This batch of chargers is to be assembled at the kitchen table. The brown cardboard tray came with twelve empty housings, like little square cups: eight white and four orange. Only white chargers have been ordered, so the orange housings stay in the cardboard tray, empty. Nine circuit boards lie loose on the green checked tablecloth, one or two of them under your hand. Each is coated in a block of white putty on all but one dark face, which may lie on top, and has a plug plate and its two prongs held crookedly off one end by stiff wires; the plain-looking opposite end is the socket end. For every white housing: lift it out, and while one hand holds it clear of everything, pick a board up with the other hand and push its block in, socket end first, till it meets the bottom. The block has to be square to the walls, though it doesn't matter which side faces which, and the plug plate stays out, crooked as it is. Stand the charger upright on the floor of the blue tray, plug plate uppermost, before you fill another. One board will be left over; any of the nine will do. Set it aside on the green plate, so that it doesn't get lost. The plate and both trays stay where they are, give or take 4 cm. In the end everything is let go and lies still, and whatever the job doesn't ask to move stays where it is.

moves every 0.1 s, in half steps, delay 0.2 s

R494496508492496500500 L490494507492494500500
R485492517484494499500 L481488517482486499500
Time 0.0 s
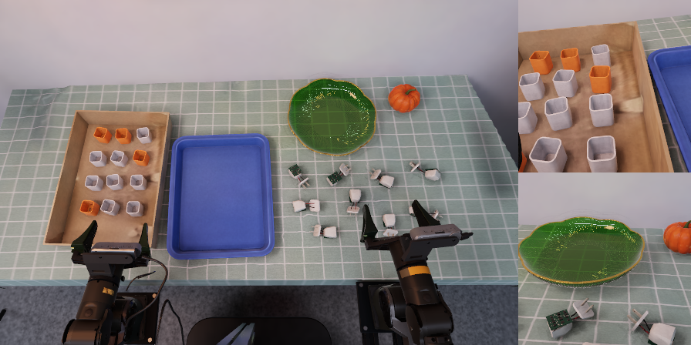C568 R568682304490525596599498510098 L424690295498538593599511497099

R462480538478484497500 L459482550466474496490
R443466557476474493500 L444474581460466494490
R423476556473462485500 L434498607458466492476
R411492549471456474500 L430528620458468490480
R413522523462448462485 L438556607466474490472
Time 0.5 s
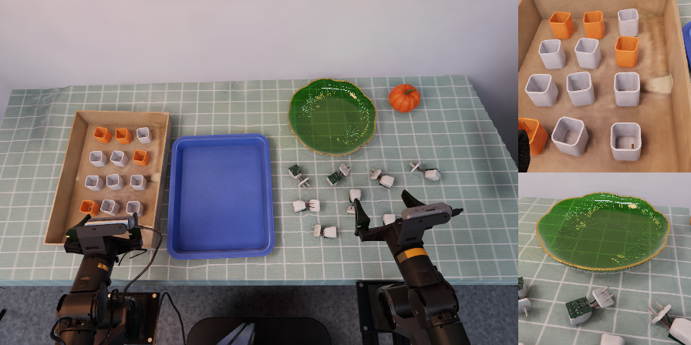C568 R558680312477545586596497527098 L415692306484565574599510513075

R420542502456444452485 L447568591472480491480
R435560479451442441482 L467562562484488491487
R444570465447444439488 L480550543492492494495
R456570458447444433484 L489524527
R466570456450444429489 L493504522
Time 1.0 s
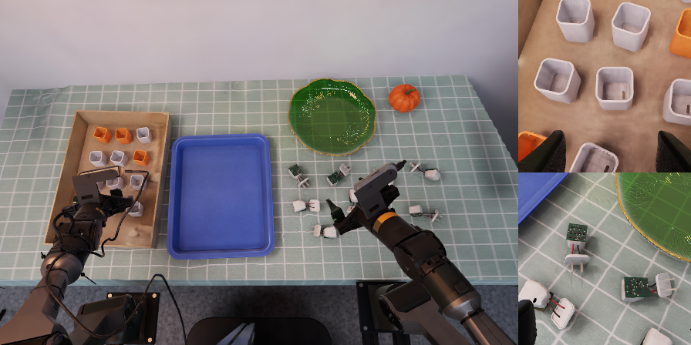C568 R543689310470578555574483565070 L407706317481580557597508522047

R476566455452444425483 L495494518
R480564455454444425488 L497492516
R488554461460450430487 L497492516
R494546466467456436492 L497492516
R499532476477468451500 L497494512
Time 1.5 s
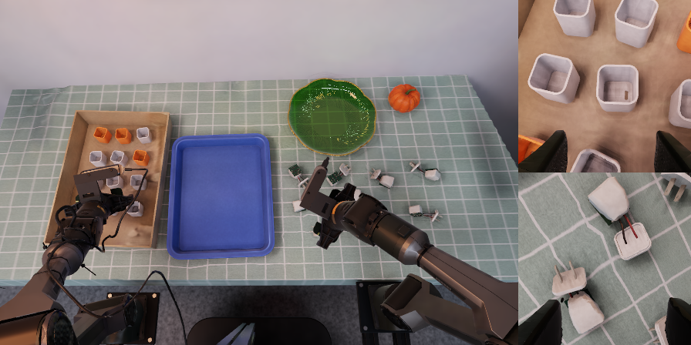C568 R537702301498598520537483591048 L406707318481580557597507522047

R503522482484476461500 L500496508
R505512490491486476500
R506504496497492486500
R506502500498496492500
R506500502498498494500
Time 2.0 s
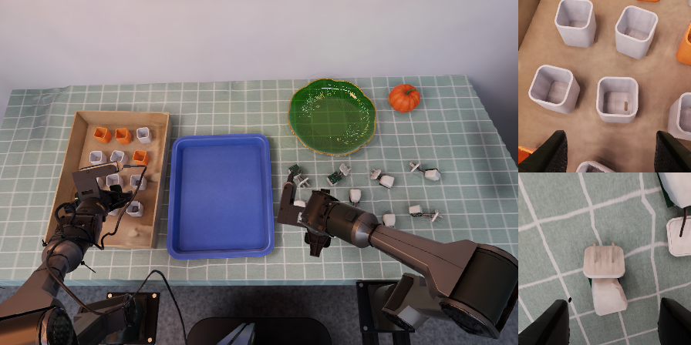C568 R535707298517598511519486597044 L406706320481579558597507523047

R506500502
R504500502
R504500502
hold
hold
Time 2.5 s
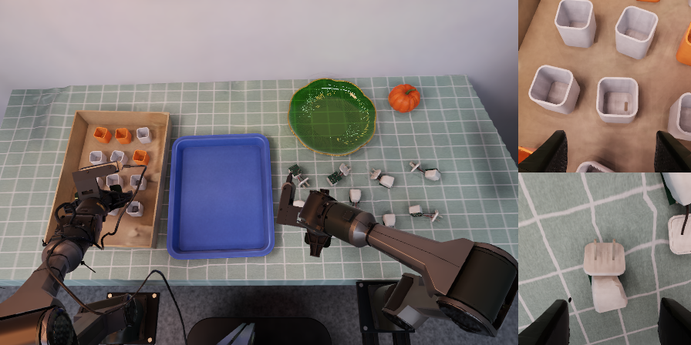C568 R536707298519598510518486597044 L406706320481579558597507523047

hold
hold
R492516500500502502500 L500512508500502500500
R486532501500504502500 L497524516498504498500
R486552503500506502500 L497544528498506492500
R488568505500508504500 L494558538497508488500
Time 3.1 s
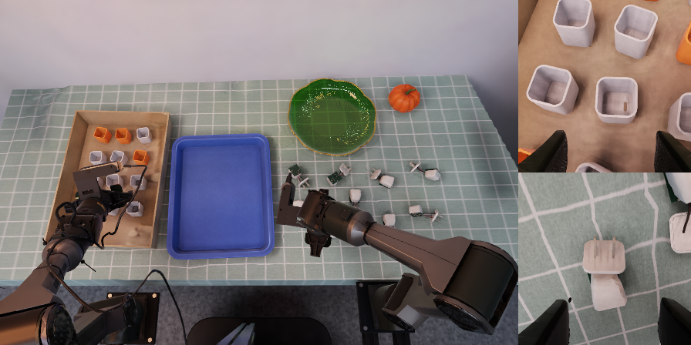C568 R536708298521597509518487598044 L406708321482580558597506522047

R496564504500506504500 L496554534499506488500
R502552502 L499544526498504494500
R506540502 L497534518
R506536504 L495530516500500498500
R504524502 L495518510
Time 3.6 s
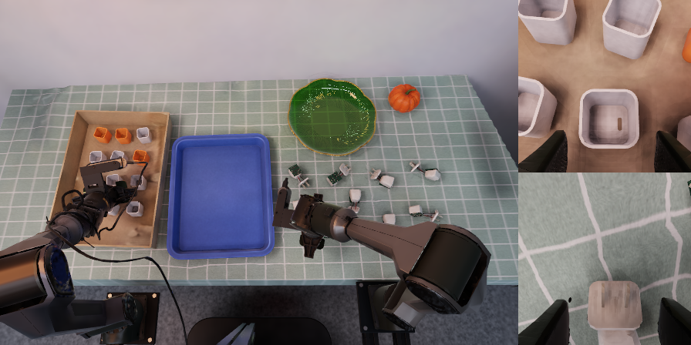C568 R535720298521597508519488597044 L405720327489582556598501518047

R502514500 L498506506
R502508500
R504506500
R504506498
R504506498
